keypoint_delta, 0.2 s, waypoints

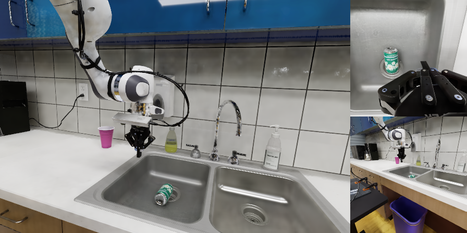R -133 272 640, -3 100 1, -97 -3 25, 0. Camera 370, 1 16 99, 100 -6 0

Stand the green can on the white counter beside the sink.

R505499505538502486461500507
